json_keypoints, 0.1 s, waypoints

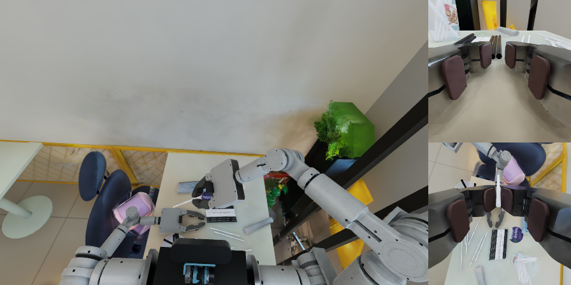R 300 51 512, 6 57 -82, 98 14 17, 19. L 359 20 20, 8 -99 -12, -100 -8 -4, 32. Camera -53 -19 1335, 64 0 -77, 4 -100 3
{"right": {"points": [292.9, -17.1, 610.5, 281.2, 48.7, 508.9, 319.1, 54.0, 515.4]}, "left": {"points": [349.0, 138.4, 34.7, 333.1, 17.6, 19.2, 385.2, 21.8, 21.3]}}

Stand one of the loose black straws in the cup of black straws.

{"right": {"points": [292.6, -16.6, 609.7, 281.4, 49.2, 508.1, 318.8, 54.3, 514.5]}, "left": {"points": [348.7, 138.5, 35.0, 333.2, 17.8, 19.5, 383.9, 21.8, 21.6]}}
